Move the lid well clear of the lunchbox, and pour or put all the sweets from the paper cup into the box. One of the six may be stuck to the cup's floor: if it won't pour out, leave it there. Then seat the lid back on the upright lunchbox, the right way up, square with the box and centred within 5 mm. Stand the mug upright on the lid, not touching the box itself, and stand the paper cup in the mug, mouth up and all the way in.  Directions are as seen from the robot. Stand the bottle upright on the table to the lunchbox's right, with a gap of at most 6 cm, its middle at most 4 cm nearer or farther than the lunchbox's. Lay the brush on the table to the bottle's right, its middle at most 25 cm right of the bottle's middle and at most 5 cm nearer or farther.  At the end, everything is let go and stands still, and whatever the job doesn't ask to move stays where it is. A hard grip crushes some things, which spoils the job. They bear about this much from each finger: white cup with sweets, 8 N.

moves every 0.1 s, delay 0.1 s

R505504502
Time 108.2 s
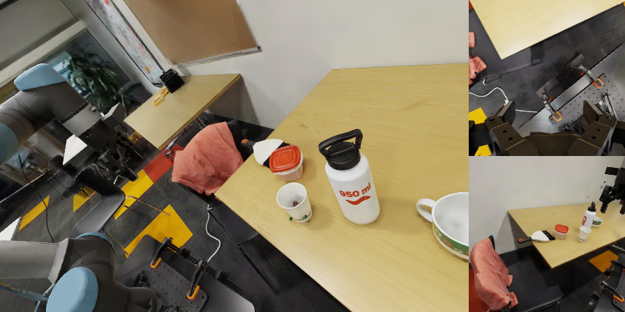C533 R390560365499600498525498403085

R510508504500502500500
R521517508500504500500
R527523511500506500500
R539533515500507500500
R546539518500509500500
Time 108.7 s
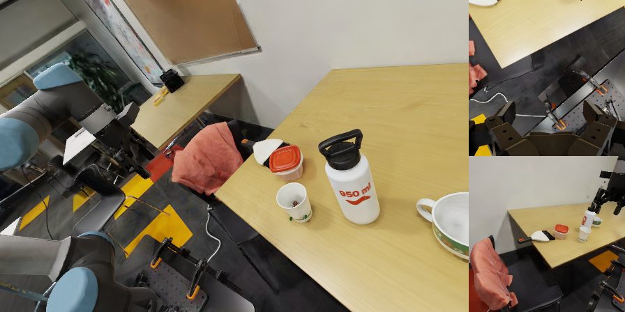C533 R398566369500600498520498402085

R552544520500510501500
R553545520500510501500
R553545520500510501500
R554545521500510500500
R553544521500510500500
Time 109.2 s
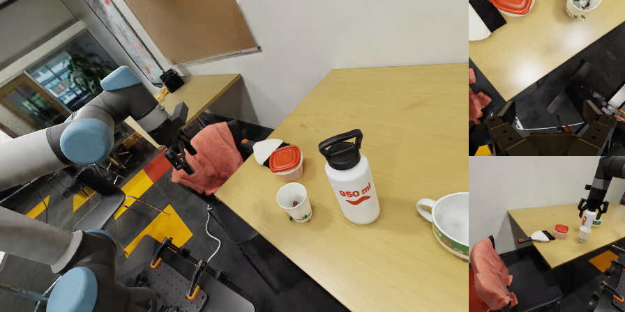C533 R422585378499600499506499400085

R554544521500510500500
R554543521501510500500
R555544521501510500500
R553543521501510500500
R552542520500510500500
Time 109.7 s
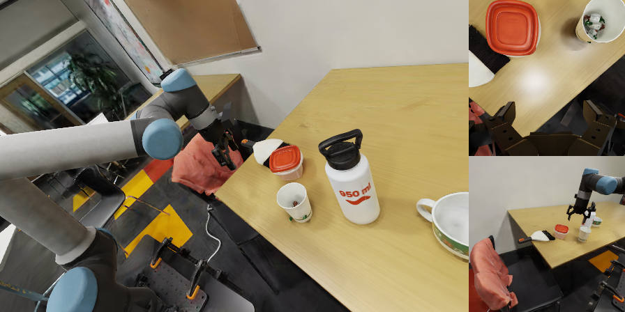C533 R447604387500600500490500400085

R544536518500509500500
R538532515500507500500
R526522510500505501500
R519517506500504501500
R508508502
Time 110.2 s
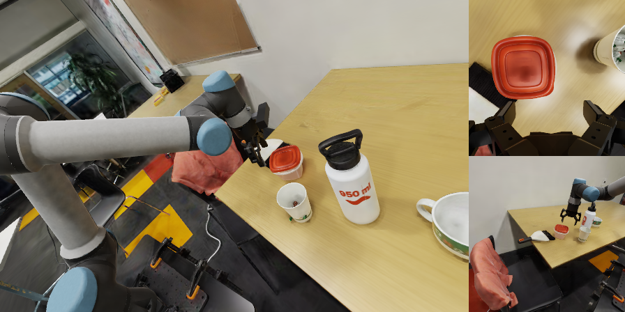C533 R465617394500600500479500402085

R502505501
hold
hold
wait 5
R501503499500500500460
R502505498500499500460
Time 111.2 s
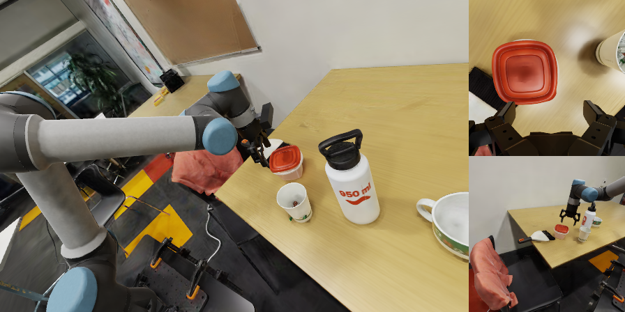C533 R466619395500600500478500403084

R506508496500499500460
R508511495500498500460
R511515493500498500470
R513517492500497500482
R514518492
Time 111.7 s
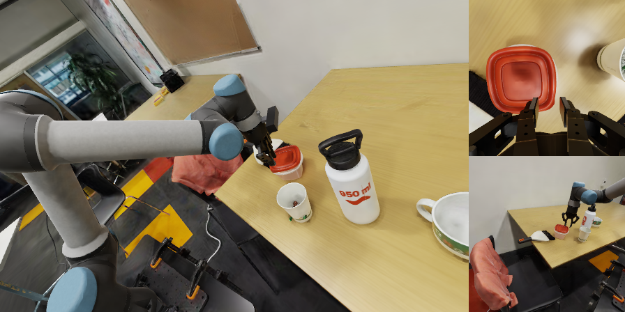C533 R469623393500600500480500402026

R513517493
R510514495500499500500
R508512496
R505509499
R504507499
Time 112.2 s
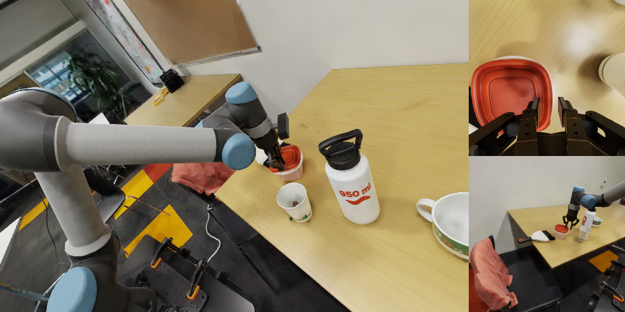C533 R473630390499600500482500402024

R502503500
R502502500
hold
hold
R500500500500499499476
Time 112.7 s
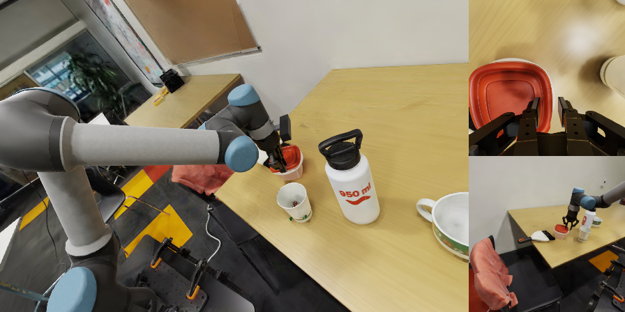C533 R474632390499600500482500402024

R500500500500499499476
R500501500500499500478
R500500500500500500490
R500500500500500500490
R500500500500500500490
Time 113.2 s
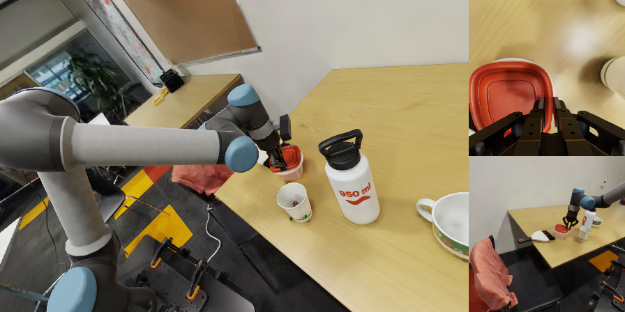C533 R474632390500600500482500402010

hold
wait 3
R499497499
R499494499
R501486501
R504480504
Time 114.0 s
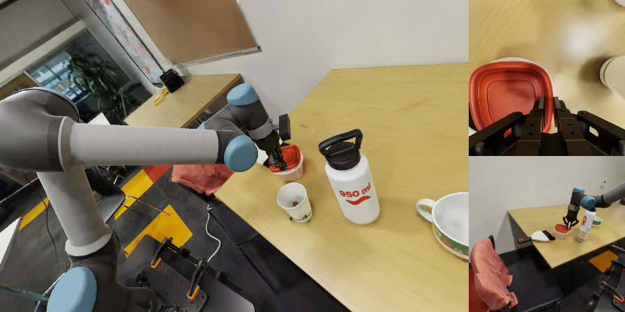C533 R474631390500600500482500402010

R513473512
R519471519
R531472531
R536475538
R543483545
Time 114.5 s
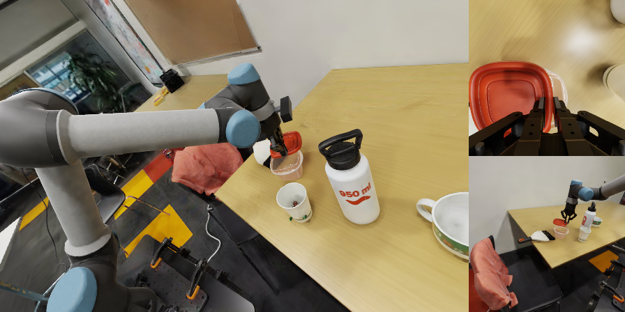C533 R482621398500600500482500402010

R544488546
R542504543
R538515539
R531535532
R527545529
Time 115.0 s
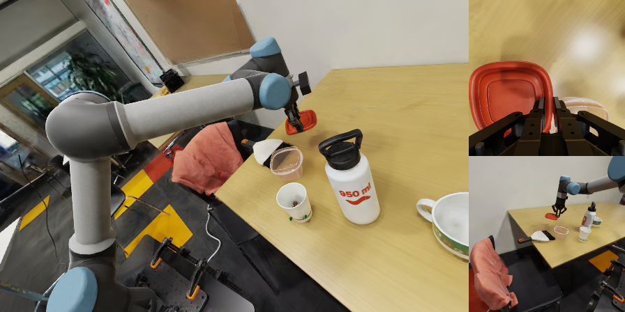C533 R500621416500600500483500402010

R519553521
R516553517
R510546511
R508538509
R503525505
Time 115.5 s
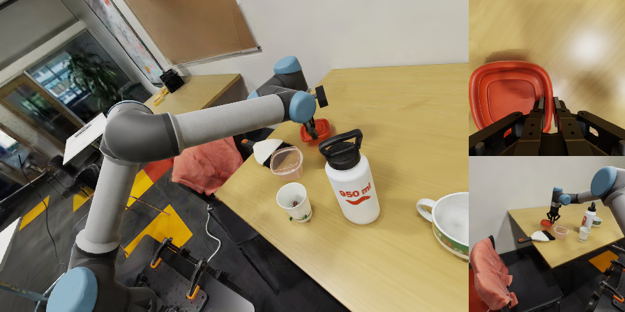C533 R508643424500600500483500402010

R502517503
R501508502
R500505501
R500502501
hold
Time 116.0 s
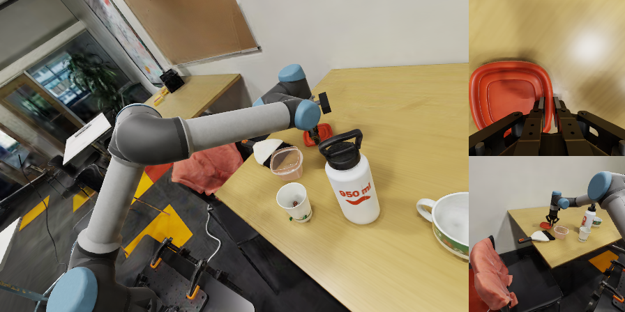C533 R509650424500600500483500402010

hold
hold
R501500501500500500514
R501500501500500500514
R500500501500500500514
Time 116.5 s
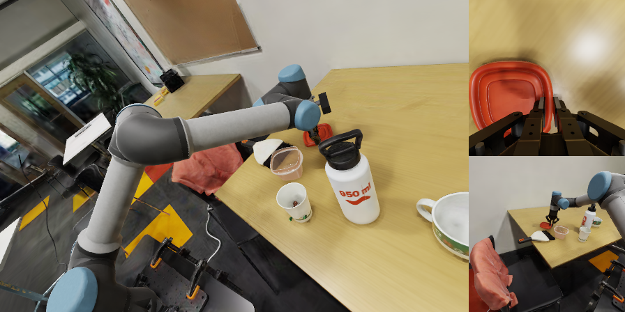C533 R509650425500600500482500402015

R500500500500500500505
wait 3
R500495500
R500490500
R498479497499501498500
R496469495499501497500
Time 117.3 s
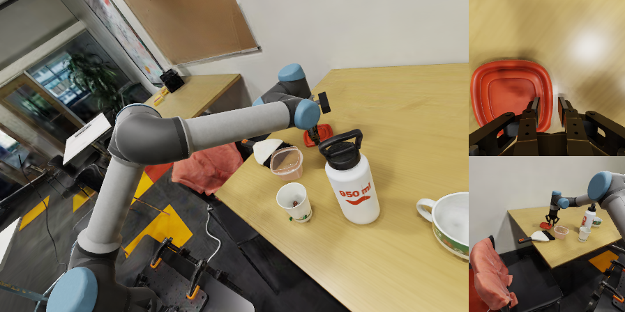C533 R508649425500600500482500402024

R490457487498502492540
R485450481497503489540
R476447470494505483540
R471448464493506481540
R464457456492506478536
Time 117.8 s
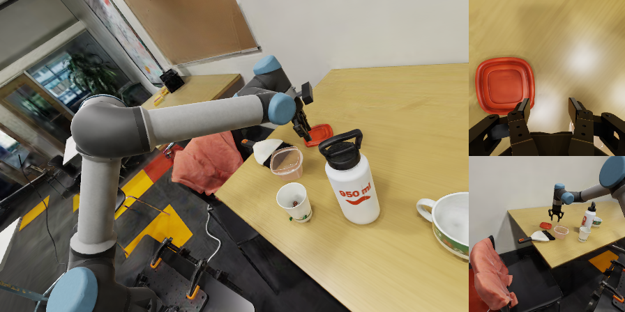C533 R502631416515599493477497403055

R461463453492507477524
R457475448492507476512
R456482447492507476500
R454490444492506477500
R453493444492507477500
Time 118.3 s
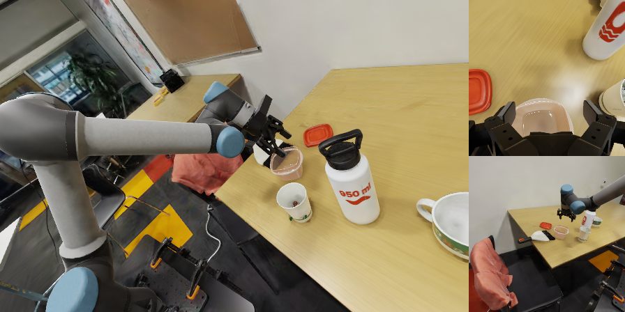C533 R483619394547586478466494406085

R454498445492507477500
R455501448492507477500
R463512457492507477500
R470523464492507478500
R482533477493506481500
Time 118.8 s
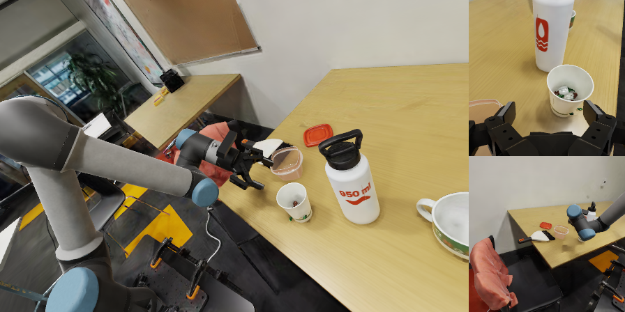C533 R464621371570560461454497411085

R488535485494505484500
R495530494496503489500
R497523498497502492500
R499511500498501496500
R500505500
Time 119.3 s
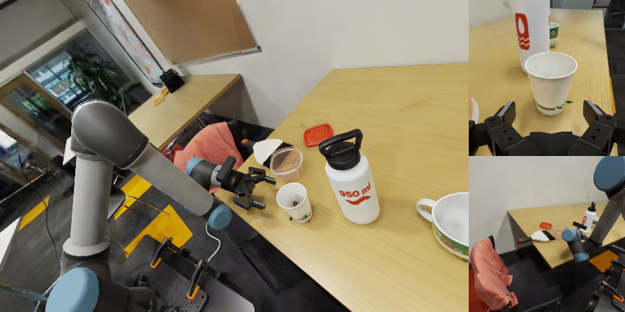C533 R460634366578542453448500414085

R500499500
hold
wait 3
R503502498
R507505495
R514511490
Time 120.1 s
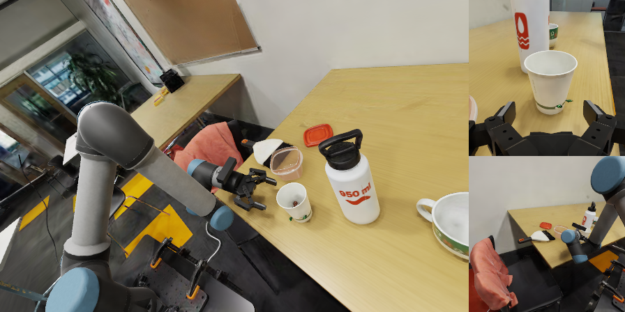C533 R460634366578540452448500415085

R518515487
R524517483
R527516481
R527512482
R524508485
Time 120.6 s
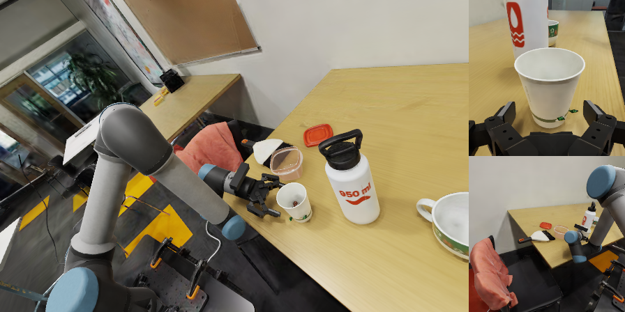C533 R469640359578540452448500415085

R518504489
R514503491
R507503495
R504502497
R501502499
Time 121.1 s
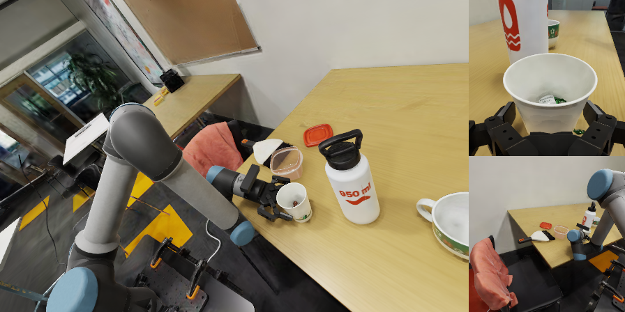C533 R476641355578540452448500415085

R501502499
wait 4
R500500500500500500488
R500500500500500500488
R500500500500500500490
hold
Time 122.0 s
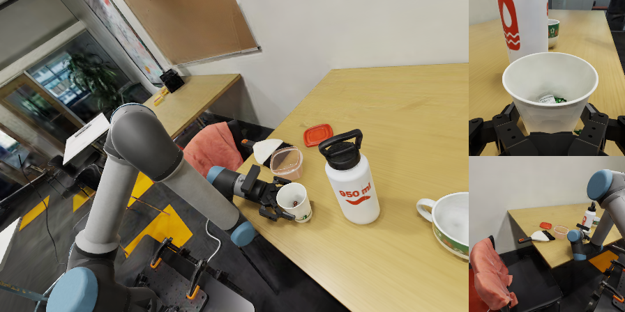C533 R476642355578540452448500415073

hold
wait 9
R500500500500500500511
R500500500500500500511
R500500500500500500510
hold
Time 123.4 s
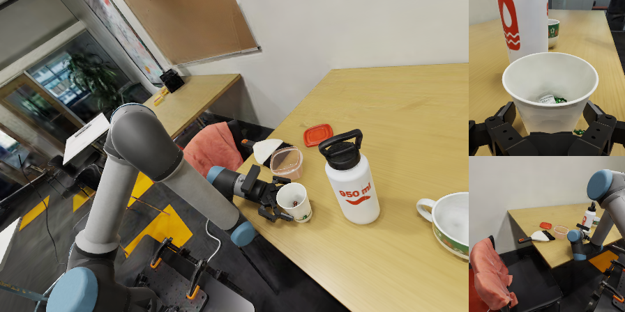C533 R476642355578540452448500415085

hold
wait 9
R500500500500500500489
R500500500500500500489
R500500500500500500490
hold
